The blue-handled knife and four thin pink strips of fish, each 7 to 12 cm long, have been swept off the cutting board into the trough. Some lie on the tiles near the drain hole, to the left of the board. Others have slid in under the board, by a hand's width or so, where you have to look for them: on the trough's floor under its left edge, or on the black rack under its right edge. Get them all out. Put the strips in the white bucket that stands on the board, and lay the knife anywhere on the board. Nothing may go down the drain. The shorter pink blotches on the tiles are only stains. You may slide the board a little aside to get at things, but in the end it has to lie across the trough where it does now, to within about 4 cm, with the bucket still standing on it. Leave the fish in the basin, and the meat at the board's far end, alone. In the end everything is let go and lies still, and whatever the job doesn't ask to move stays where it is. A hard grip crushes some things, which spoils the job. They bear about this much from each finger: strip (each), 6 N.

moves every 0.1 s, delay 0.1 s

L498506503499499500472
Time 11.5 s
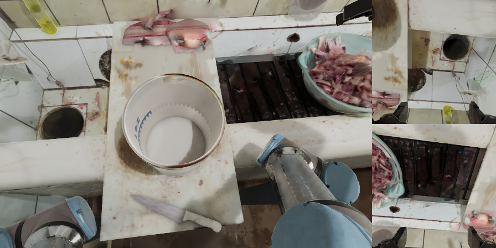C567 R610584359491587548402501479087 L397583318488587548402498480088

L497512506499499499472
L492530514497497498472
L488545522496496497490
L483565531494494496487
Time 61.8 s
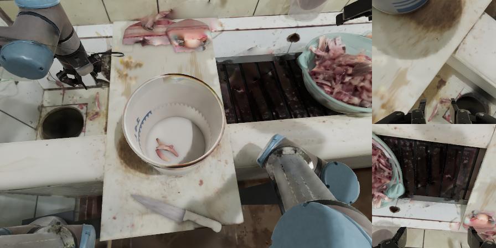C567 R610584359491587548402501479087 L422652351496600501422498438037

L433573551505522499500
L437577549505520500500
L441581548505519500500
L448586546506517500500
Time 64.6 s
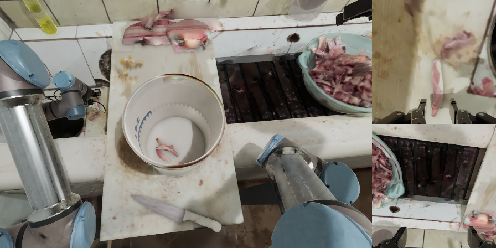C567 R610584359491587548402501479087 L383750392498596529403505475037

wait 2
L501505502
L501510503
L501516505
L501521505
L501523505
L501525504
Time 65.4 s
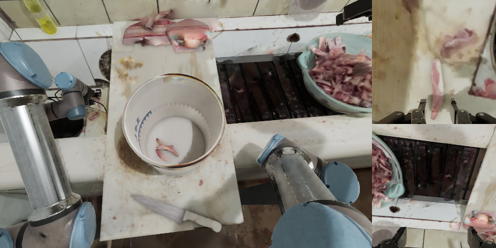C567 R610584359491587548402501479087 L383754393498596529403505475037

L501523503
L501521502
L501515501
L501509501
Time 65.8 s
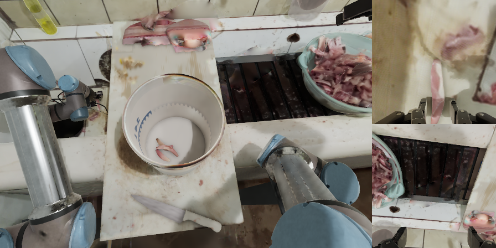C567 R610584359491587548402501479087 L383759393498596529403505475037

L501506500500501500484
L501503500500501500484
L501502500500501500484
hold
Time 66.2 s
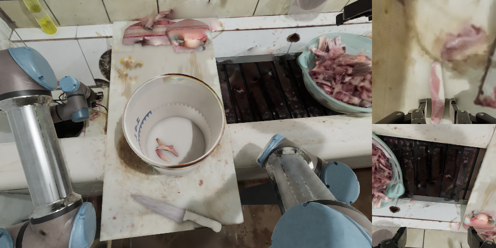C567 R610584359491587548402501479087 L383760393498596529403505475023

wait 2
L501494501
L502487501
L508476502
L513464504
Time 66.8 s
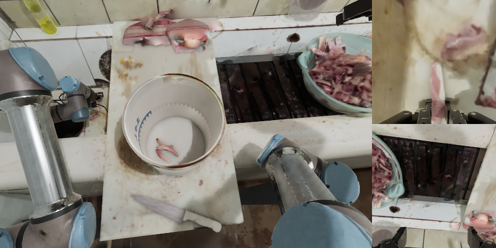C567 R610584359491587548402501479087 L384759394498596529403505475021

L515465504
L514468504
L510477503
L507485501
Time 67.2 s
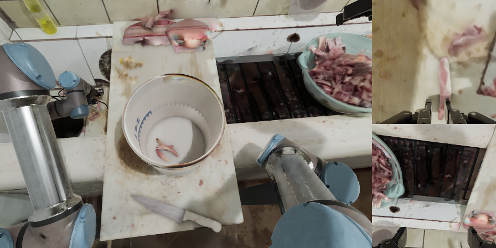C567 R610584359491587548402501479087 L387752394498596529403505476021

L504491501
L502494500
L501496500
L500497500
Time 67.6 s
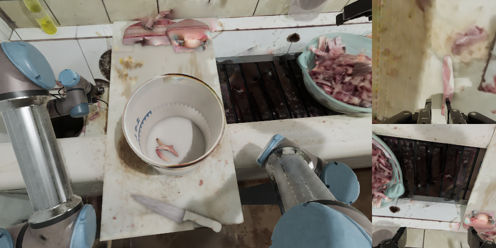C567 R610584359491587548402501479087 L388750395498596529403505475021

L500498500
hold
hold
hold
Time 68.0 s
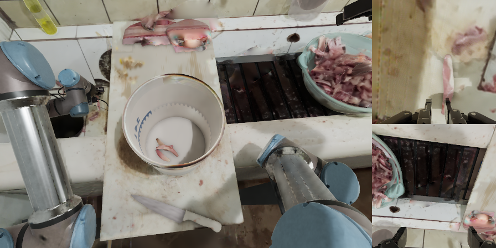C567 R610584359491587548402501479087 L388749395498596529403505475021

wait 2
L495505498500500500513
L491509497500500500513
L487516496500500500513
L484522494500500500513
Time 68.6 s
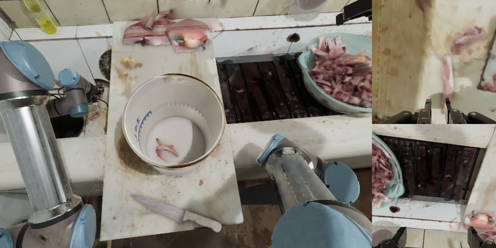C567 R610584359491587548402501479087 L387750394498596529403505475033

L487526496
L490528498
L494527499
L496525500
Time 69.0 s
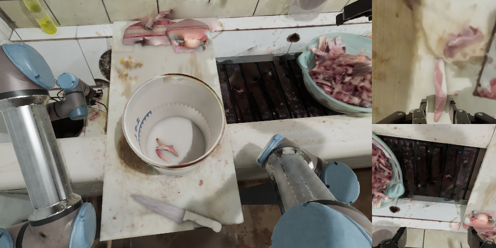C567 R610584359491587548402501479087 L384756393498596529403505475034

L498518500
L499512500
L499508500500500500486
L499506500500500500486
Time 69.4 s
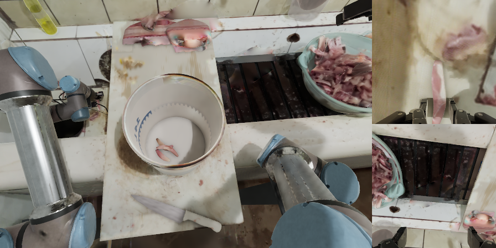C567 R610584359491587548402501479087 L384760394498596529403505475034

L499504500500500500486
L499503500
hold
hold
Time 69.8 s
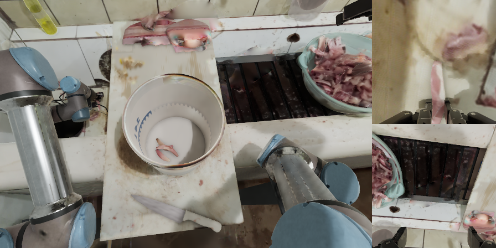C567 R610584359491587548402501479087 L384760394498596529403505476020

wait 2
L500497500
L500493500
L502486500
L503480501
L504479502
L505481502
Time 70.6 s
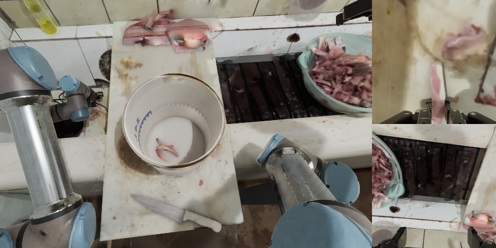C567 R610584359491587548402501479087 L384758394498596529403505475020

L505486501
L504490501
L503494501
L502496500
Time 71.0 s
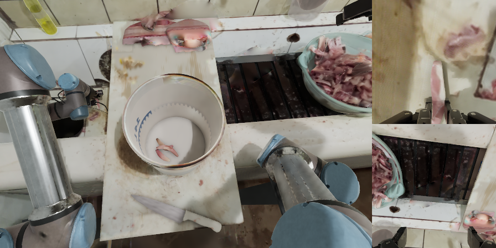C567 R610584359491587548402501479087 L385755394498596529403505475020

L502497500
L501497500
L501497501
L501498501
hold
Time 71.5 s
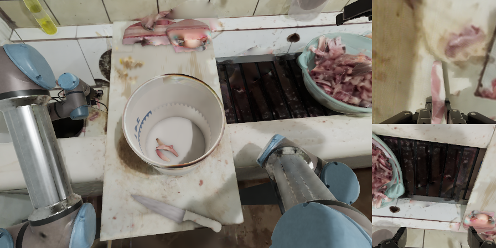C567 R610584359491587548402501479087 L385755394498596529403505475020

hold
hold
hold
L499494498
L500488496498500500500
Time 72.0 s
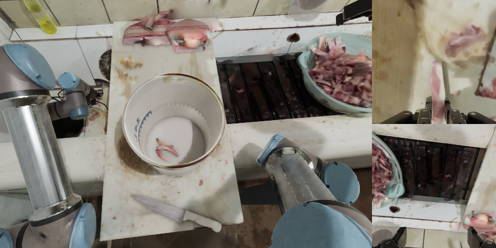C567 R610584359491587548402501479087 L385754394498596529403505475020

L500469490495500500500
L500452484492500500500
L501431478489501500500
L502415473487501500500
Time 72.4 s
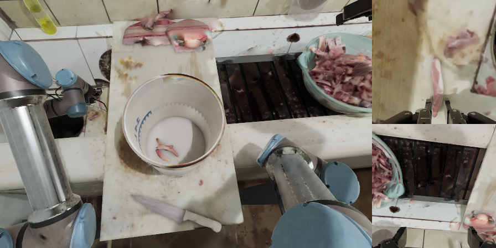C567 R610584359491587548402501479087 L385746392498597525403504475020

L504405468485501500500
L506399465485501500500
L512397462485501500500
L517397460486501500500
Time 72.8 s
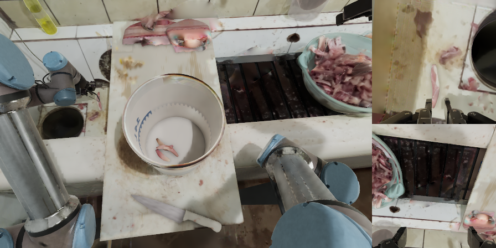C567 R610584359491587548402501479087 L386723385498599513403501476020

L525399458488501500500
L531401456489501500500
L539405454491501500500
L545408452493501500500
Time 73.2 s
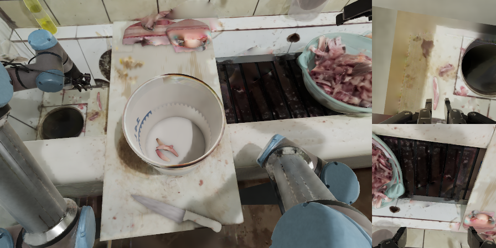C567 R610584359491587548402501479087 L392698375498600503403499477020

L552412451494500500500
L556416450496500500500
L560418450497500500500
L561420450
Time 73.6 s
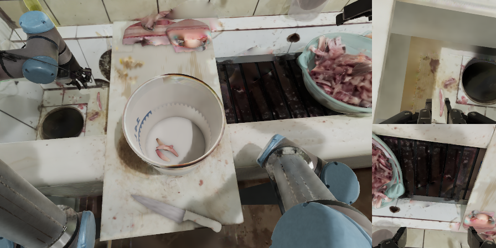C567 R610584359491587548402501479087 L405677363498600499403498477020

L562421450498500500500
L563421450
L563421450
L563421450498500500500
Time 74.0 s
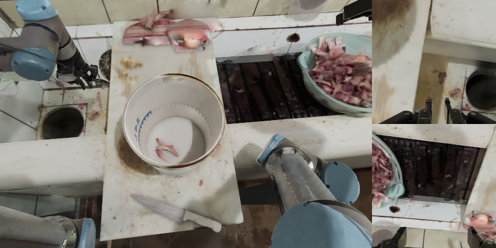C567 R610584359491587548402501479087 L420658352498600497403497477020

L563420451
L564420451
L564420451498500500500
L564420451
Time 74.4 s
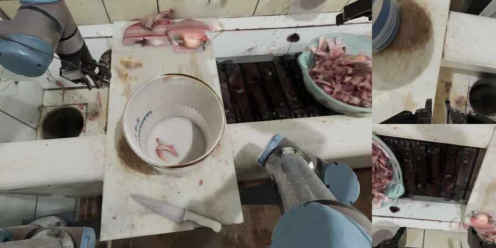C567 R610584359491587548402501479087 L436639340498600496403497477020

L563420450498500500500
L563420450
L563420450498500500500
L564420450
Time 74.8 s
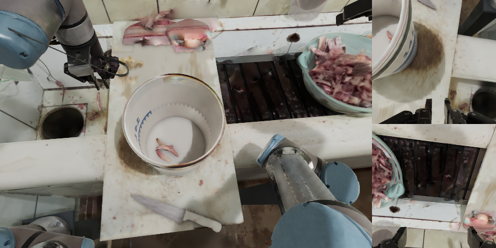C567 R610584359491587548402501479087 L451619328498600494403496477020

L570430450497500500500
L576439449
L583468452497500500500
L589495456496500501500
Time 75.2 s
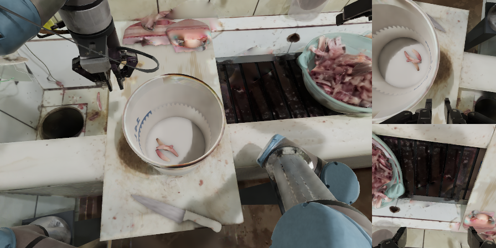C567 R610584359491587548402501479087 L468603316498600492403496477020

L587526463496500501500
L585549469496501501500
L576568474495501501500
L568582476494501501500
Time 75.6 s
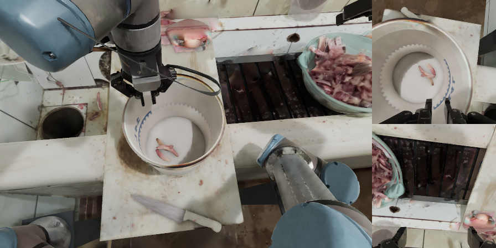C567 R610584359491587548402501479087 L489609308497599489403495478020

L554594478493500500500
L542602480492500500500
L529607482491499500500
L520610484490499500500
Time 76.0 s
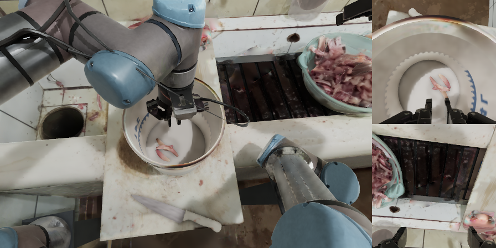C567 R610584359491587548402501479087 L502631303497599484403493478020

L513609487490499501500
L508606489491498502500
L504594492492498502500
L501583494493498503500
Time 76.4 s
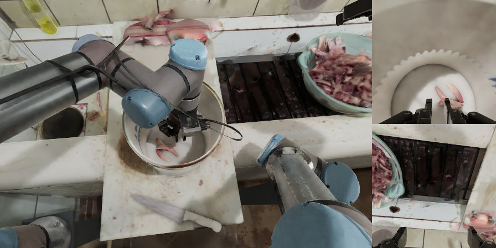C567 R610584359491587548402501479087 L505657300496597476403490478020

L500563495495498503500
L499548497496499503500
L499532498498499502516
L500520499499499501516
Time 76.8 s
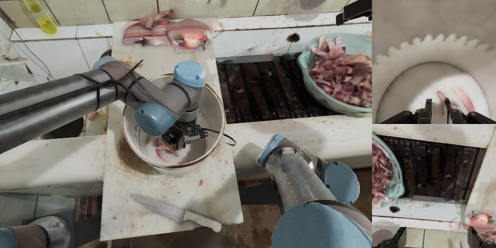C567 R610584359491587548402501479087 L505671299494596472404487477020

L500512499499500501516
L500507500500500500516
L500504500
L500503500
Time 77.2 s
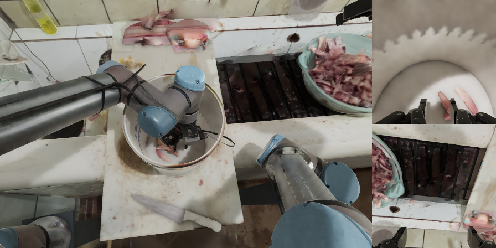C567 R610584359491587548402501479087 L505674299494596472404487477036

L500502500
L500502500
hold
hold
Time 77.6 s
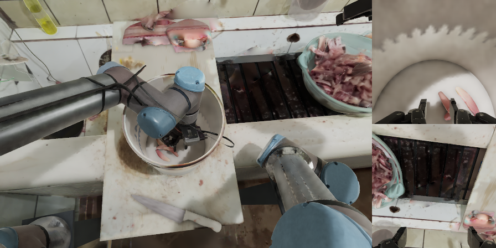C567 R610584359491587548402501479087 L505674299494596472404487477036

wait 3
L499493499
L499486498500499498500
L498466496501499496500
L497448496503499494500
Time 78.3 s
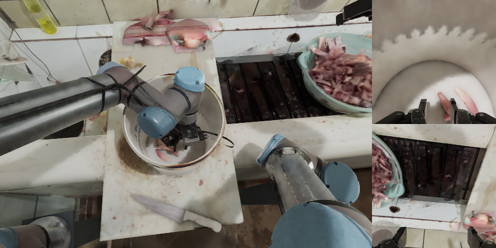C567 R610584359491587548402501479087 L505673299495596472404488477036

L493427498505499494500
L490411501507499495500
L485401507510499497500
L481394514511500499500
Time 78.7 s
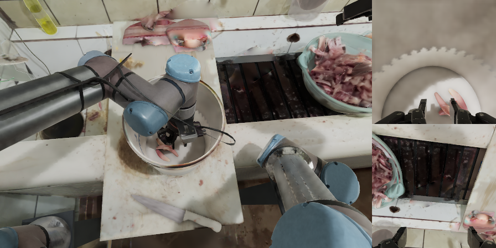C567 R610584359491587548402501479087 L503655298499597476403493475036

L471395522512500500500
L464397528512500500500
L453404535510499500500
L445410540509499500500
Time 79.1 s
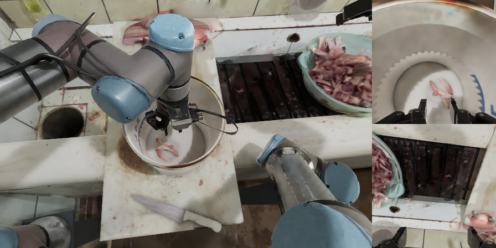C567 R610584359491587548402501479087 L496631304499599485403495475036

L435422547508499499500
L428432551507499499500
L421455556508499499500
L416474560508499500500
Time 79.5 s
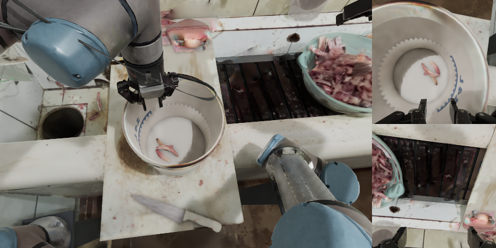C567 R610584359491587548402501479087 L481613315500600491403498474036

L415501560508500500500
L415521561508500500500
L416538559508500501500
L418547558507500501500
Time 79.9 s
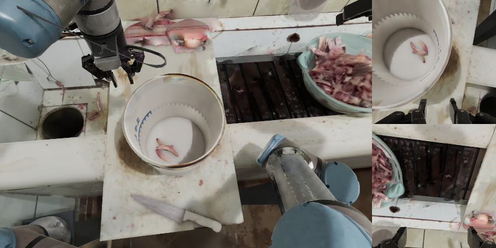C567 R610584359491587548402501479087 L461614330500600498403500474036

L418552557507500501500
L419555557507500501500
L419557556507500501500
L420558556507500501500
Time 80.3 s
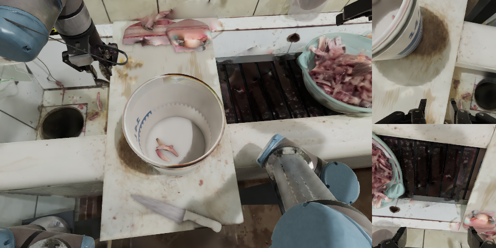C567 R610584359491587548402501479087 L441626344500600504403501474036

L422556554507500501500
L425554553507500501500
L434547546506500501500
L442542540506500500500
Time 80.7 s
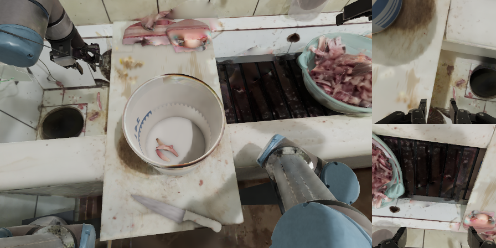C567 R610584359491587548402501479087 L423640357499600510403501474036

L456532531504500500500
L467524523503500500500
L479515515
L487509508
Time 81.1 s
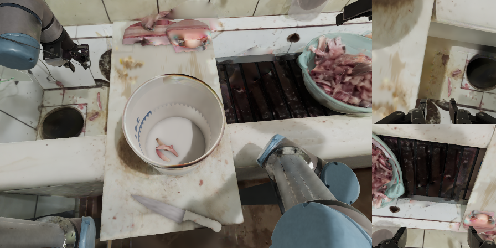C567 R610584359491587548402501479087 L413647365499599513403502474036

L493504504
L496502502
L498501501
hold
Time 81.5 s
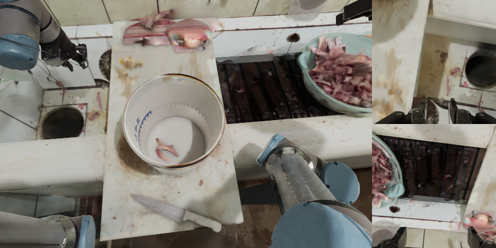C567 R610584359491587548402501479087 L411648366499599513403502474036

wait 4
L499505501
L497511503
L493527507501500500500
L489542511
L484561516502500500500
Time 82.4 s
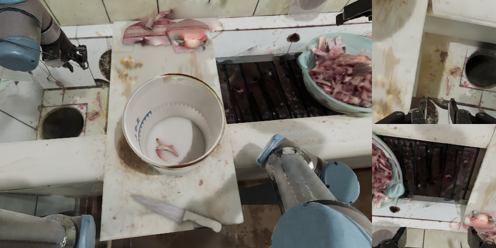C567 R610584359491587548402501479087 L410652367499599514403502474036

L480576520503500500500
L477587522503500500500
L476593524503500500500
L475597524503499500500
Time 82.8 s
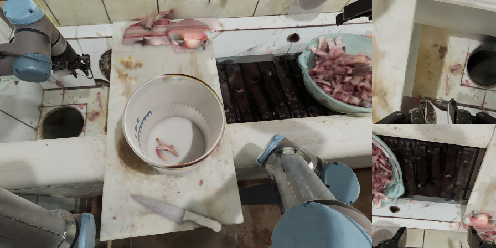C567 R610584359491587548402501479087 L405671372499599516403503474036

L475598524504499500500
L474599525504499500500
L474599525504500500500
L475600525504500500500
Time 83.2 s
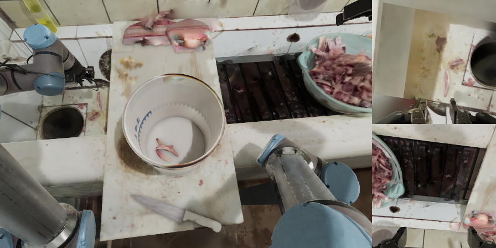C567 R610584359491587548402501479087 L399695378499598519404504474036

L475600525505500501500
L475599526506500501500
L475599526506499501500
L476595525506499501500
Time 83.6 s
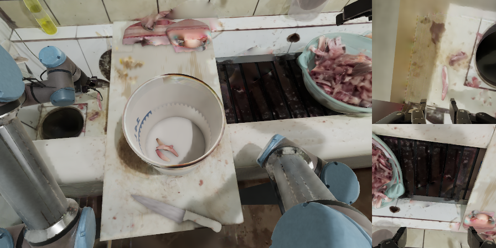C567 R610584359491587548402501479087 L393719384498597523404504474036

L477591524506499500500
L481579521505499500500
L483569518504500500500
L487552514503500500500
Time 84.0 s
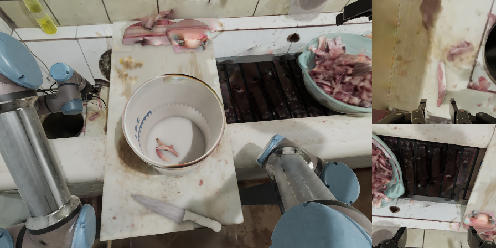C567 R610584359491587548402501479087 L388740390498596527404505473036

L491538511
L494524507
L497514505
L498507503
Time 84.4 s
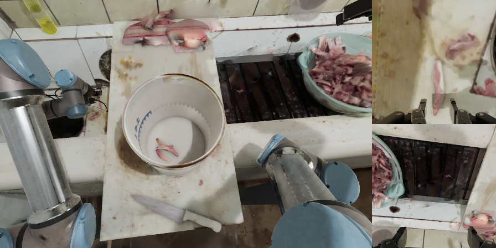C567 R610584359491587548402501479087 L386749392498596529404506473036

L499503502
L499501501
hold
hold
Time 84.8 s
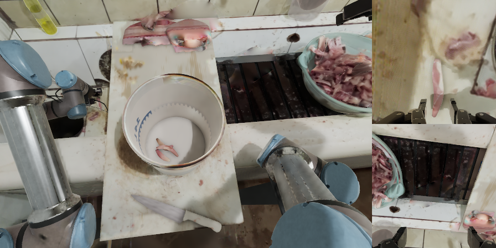C567 R610584359491587548402501479087 L385749392498596529404506473036

hold
L500505503
L500511504
L500517505
L500521505
L501524504
L501525503
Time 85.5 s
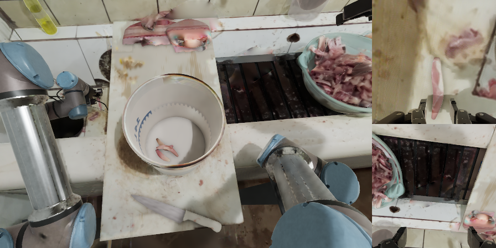C567 R610584359491587548402501479087 L385754393498596529404506473036

L501523502
L501521502
L501515501
L501510501
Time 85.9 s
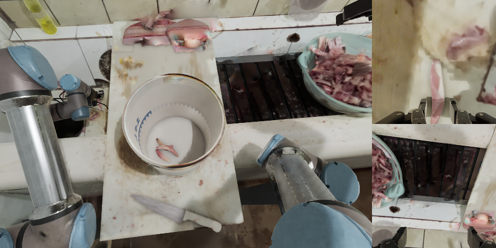C567 R610584359491587548402501479087 L385759394498596529404506473036

L502506500501500500483
L502504500501500500483
L502502500500500500483
L502502499
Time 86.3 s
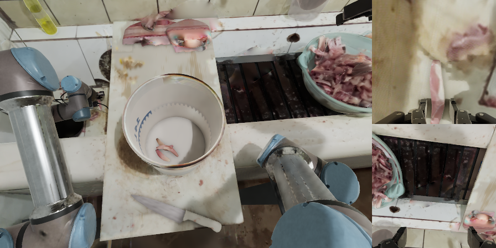C567 R610584359491587548402501479087 L385760394498596530404506473022

hold
hold
L501495499
L502488499
L508476501
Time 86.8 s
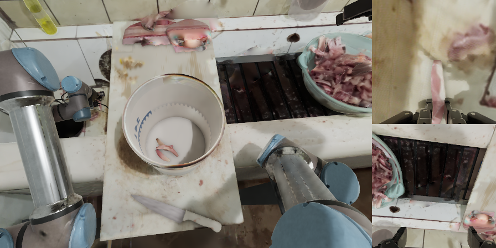C567 R610584359491587548402501479087 L385760394498596529404506473020

L513465503
L513464505
L513467504
L509476503
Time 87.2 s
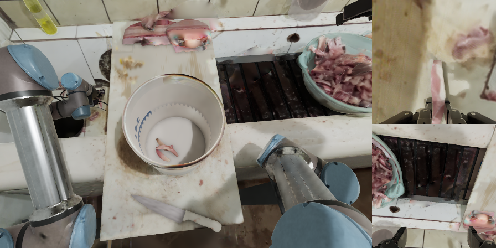C567 R610584359491587548402501479087 L388753395498596529404506473020

L506484502
L503490502
L502494501
L500496501
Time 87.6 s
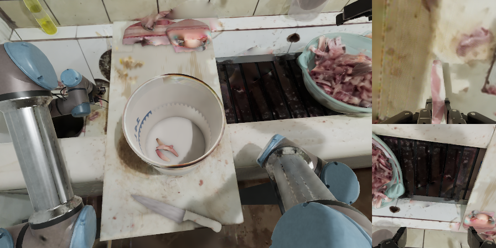C567 R610584359491587548402501479087 L390750395498596529404506473020

hold
hold
hold
hold
